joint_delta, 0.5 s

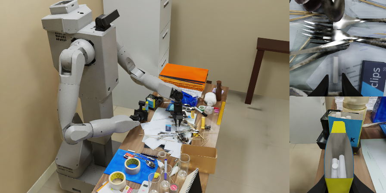R joints -6 -34 54 102 -14 -2 37, 320 114 39, 0 96 -29, 100 0 0, 25. L joints 23 18 -34 -87 -40 50 75, 586 39 44, 13 -31 -94, -94 -35 -1, 19. Camera 890 -1451 1310, -28 78 -56, 94 34 0

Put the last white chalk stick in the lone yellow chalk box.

R500500500500500500500497 L485482516515484478496499
